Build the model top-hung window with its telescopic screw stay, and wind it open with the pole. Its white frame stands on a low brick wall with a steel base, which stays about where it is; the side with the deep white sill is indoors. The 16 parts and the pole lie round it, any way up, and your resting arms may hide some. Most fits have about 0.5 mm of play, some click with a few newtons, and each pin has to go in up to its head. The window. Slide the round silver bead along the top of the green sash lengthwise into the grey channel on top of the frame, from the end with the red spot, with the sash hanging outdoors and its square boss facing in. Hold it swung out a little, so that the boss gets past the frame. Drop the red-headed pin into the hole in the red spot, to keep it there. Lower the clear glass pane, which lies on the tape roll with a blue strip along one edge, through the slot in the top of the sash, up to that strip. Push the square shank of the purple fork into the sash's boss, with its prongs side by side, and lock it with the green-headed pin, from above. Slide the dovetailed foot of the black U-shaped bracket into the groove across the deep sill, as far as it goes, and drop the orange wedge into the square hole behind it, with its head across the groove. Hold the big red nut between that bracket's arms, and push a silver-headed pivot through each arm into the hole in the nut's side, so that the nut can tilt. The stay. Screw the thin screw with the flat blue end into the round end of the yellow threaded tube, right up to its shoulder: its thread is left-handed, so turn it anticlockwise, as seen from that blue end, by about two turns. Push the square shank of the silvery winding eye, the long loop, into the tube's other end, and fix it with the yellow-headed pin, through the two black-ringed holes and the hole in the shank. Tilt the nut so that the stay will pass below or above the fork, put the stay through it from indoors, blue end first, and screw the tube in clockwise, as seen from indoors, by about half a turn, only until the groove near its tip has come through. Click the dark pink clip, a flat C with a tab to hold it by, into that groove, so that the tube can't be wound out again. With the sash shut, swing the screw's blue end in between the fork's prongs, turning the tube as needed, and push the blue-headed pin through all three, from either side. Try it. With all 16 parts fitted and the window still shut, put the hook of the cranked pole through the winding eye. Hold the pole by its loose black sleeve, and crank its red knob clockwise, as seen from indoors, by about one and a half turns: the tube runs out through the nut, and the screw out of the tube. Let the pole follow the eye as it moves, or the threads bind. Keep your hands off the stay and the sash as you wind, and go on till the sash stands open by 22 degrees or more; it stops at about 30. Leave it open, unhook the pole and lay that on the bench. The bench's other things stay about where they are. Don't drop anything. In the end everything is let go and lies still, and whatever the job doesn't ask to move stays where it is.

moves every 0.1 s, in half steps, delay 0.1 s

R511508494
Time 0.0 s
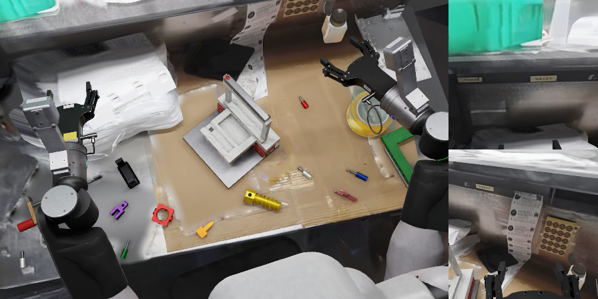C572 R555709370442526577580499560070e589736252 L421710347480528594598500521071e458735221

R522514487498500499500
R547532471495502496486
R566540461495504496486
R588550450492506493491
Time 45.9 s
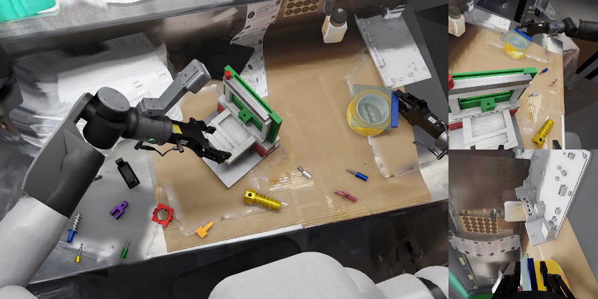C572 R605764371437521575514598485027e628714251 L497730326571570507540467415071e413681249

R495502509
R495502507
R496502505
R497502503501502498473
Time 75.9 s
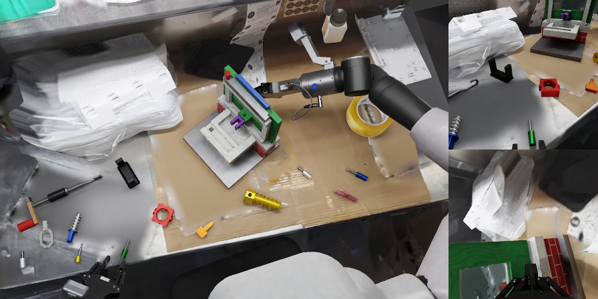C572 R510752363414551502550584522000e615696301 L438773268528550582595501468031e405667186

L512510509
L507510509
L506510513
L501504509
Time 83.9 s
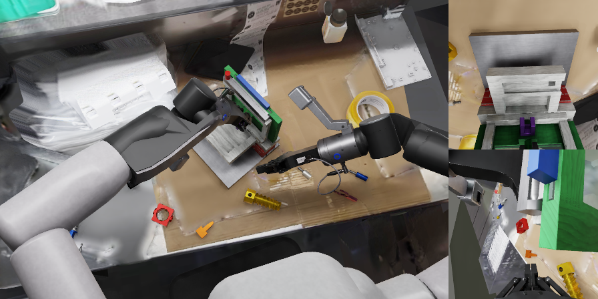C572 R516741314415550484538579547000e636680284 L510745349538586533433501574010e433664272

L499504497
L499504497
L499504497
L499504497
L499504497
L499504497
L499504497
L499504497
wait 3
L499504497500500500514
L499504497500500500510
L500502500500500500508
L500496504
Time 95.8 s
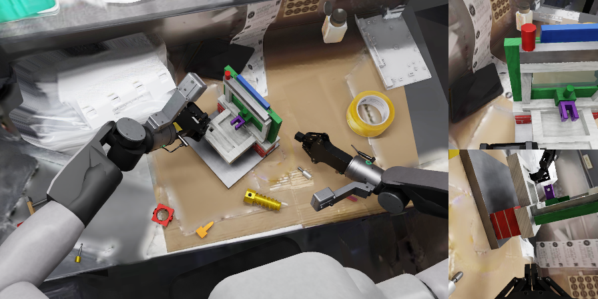C572 R541761343422521559504408538000e638686278 L488756350552571547567500426010e415686250

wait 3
L502498501
L503498499
L501498496503500499491
L502498494503500497491
L502502494
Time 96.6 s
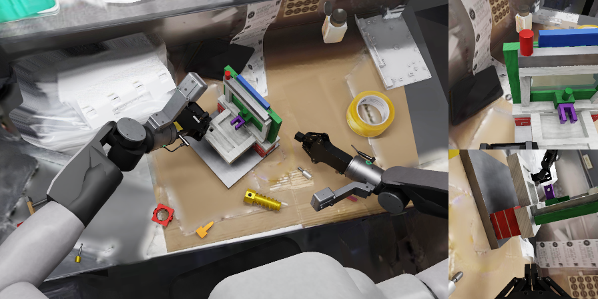C572 R541761343422521559504408538000e638686278 L488755350553570548567500426010e415686250

L503504493
L505502491
L505502491
L505502493
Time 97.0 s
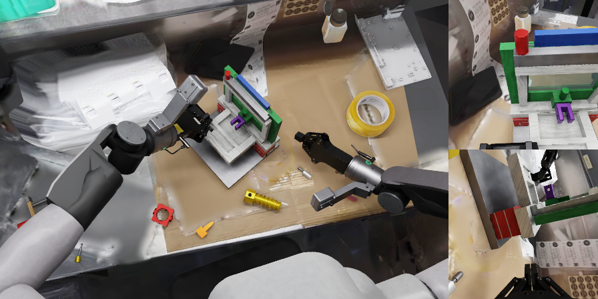C572 R541761343422521559504408538000e638686278 L489755349553569549567500426010e415686249

L505502493
L505502493
L507502494
L504502495
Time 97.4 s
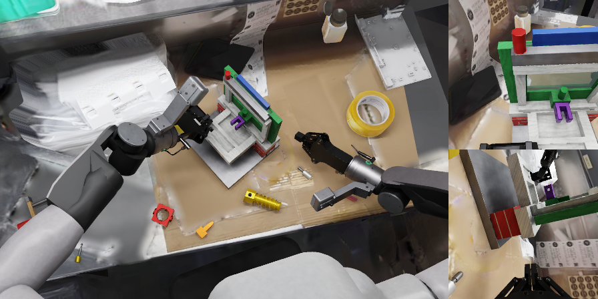C572 R541761343422521559504408538000e638686278 L489755348553570549567500426010e414686248

L504502495
L503502497
L503502497
L503502497
L503502497
L503502497
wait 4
L503500499
L503500497
L507498494
L508498490
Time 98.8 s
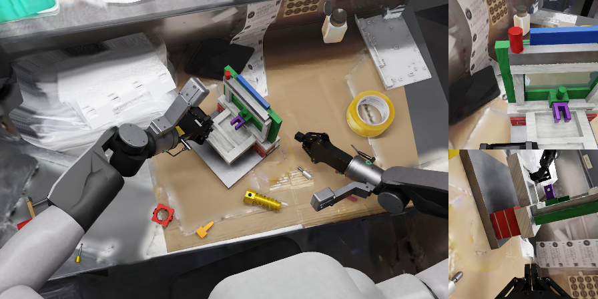C572 R541761343422521559504408538000e638686278 L489755348553570548567500426010e414687248

L511500489
L507500492
L507500494
L506500496
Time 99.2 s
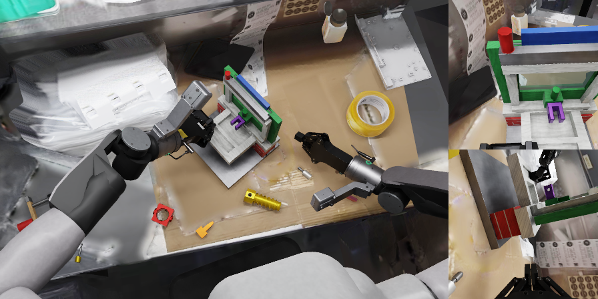C572 R541761343422521559504408538000e638686278 L491755346553570548567500426010e414687248

L504500495
L503500497
L503500497
L503500497
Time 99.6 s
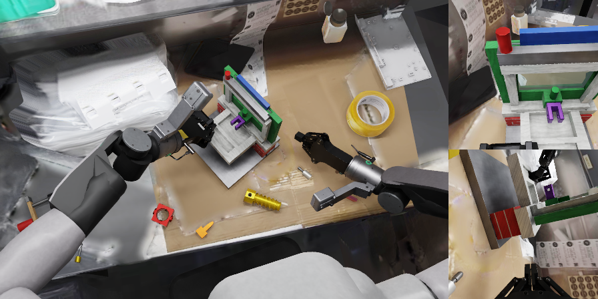C572 R541761343422521559504408538000e638686278 L491755346553570549567500426010e414687247

L503500497
L503500497
L503500497
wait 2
L503500497
L504500495
L508500490
L511498487
L513498488
L516498487
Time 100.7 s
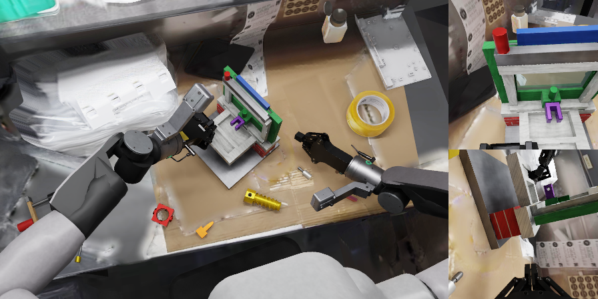C572 R541761343422521559504408538000e638686278 L491755345552570549568501427010e414687247

L518500486
L519498484
L521498484
L520498486497504497491
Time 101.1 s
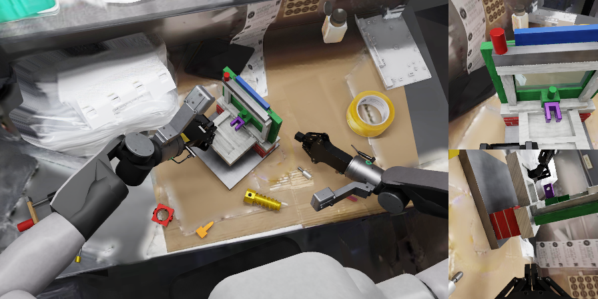C572 R541761343422521559504408538000e638686278 L491755344551570550569502427010e414687246

L520498488497504497491
L519498490499506497491
L518498492499506497491
L515498495
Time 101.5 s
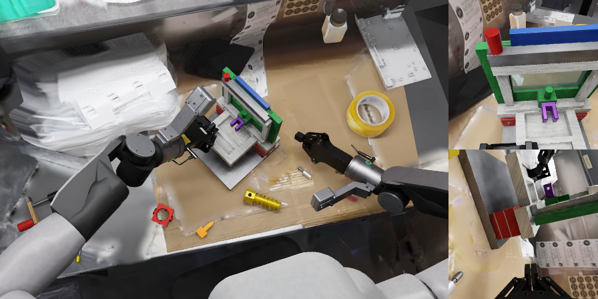C572 R541761343422521559504408538000e638686278 L492755343552570549568501427010e413687246

L515498495
L512498496
L512498496
L512498496
L512498496
L512498496
L512498496
L512498496
L512498496
L512498496498502495491
L514498497495502492491
L512498496503502499491
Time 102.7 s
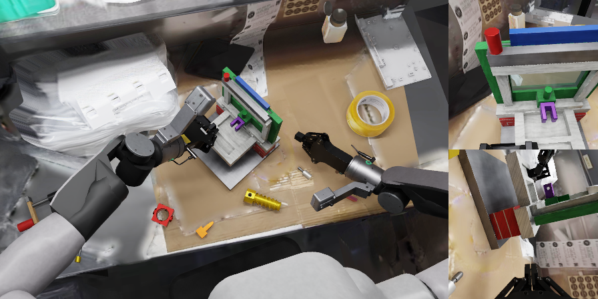C572 R541761343422521559504408538000e638686278 L492755343553570548568499426010e413687246

L511500498510502508491
L512498496502502501491
L512498496491502490491
L510498497496504494491
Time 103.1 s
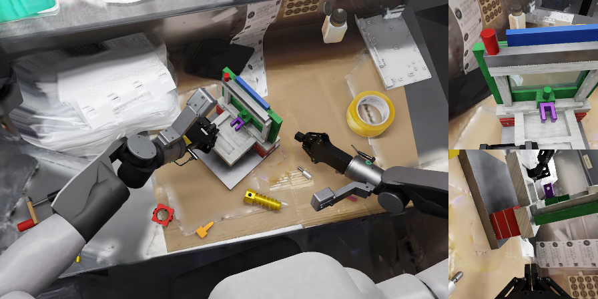C572 R541761343422521559504408538000e638686278 L493755343553570549568500427010e413687246

L509498499504504501491
L509500499
L509498499
L509498499
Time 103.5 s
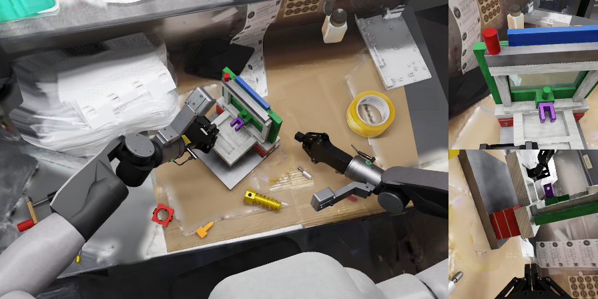C572 R541761343422521559504408538000e638686278 L493755343553570548567499426010e413687246

L509498499
L509498499
L509498499
L509498499
L509498499
L509498499
L509498499
L509498499
L509498499
L509498499
L509498499499502497491
L509498499496502494491
L509498499502502501491
L509500499510502508491
L509498499504502501491
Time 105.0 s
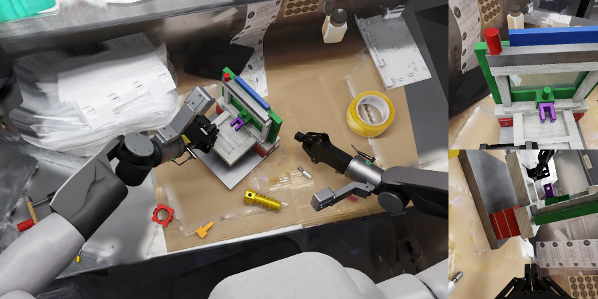C572 R541761343422521559504408538000e638686278 L493755343553570548567500426010e413687246

L509498499493502491491
L509498499494500493491
L509500499503500503491
L509500499
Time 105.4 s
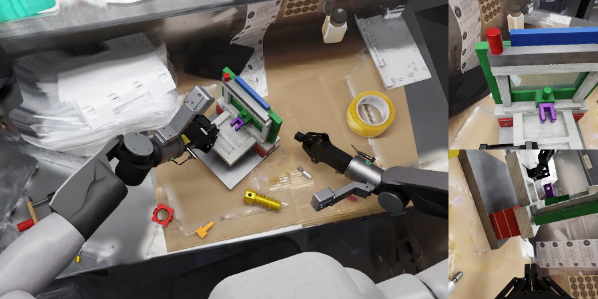C572 R541761343422521559504408538000e638686278 L493755343554570548568498426010e413687246

L509498499
L509498499
L509498499
L509498499
L509498499
L509498499
L509498499
L509498499
L509498499
L509498499
L509498499
L509498499
L509498499498502495514
L509498499494502493506
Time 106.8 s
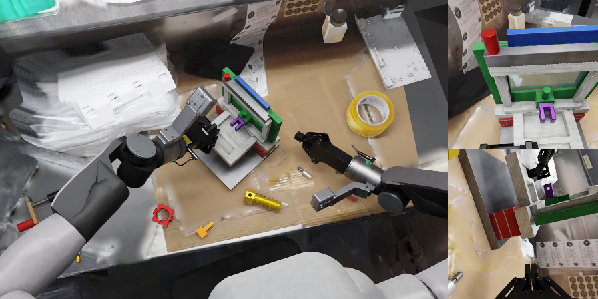C572 R541761343422521559504408538000e638686278 L493755342553570548568499426010e414688246

L504500501492502493500
L491502507495500496500
L490500509
L490500509
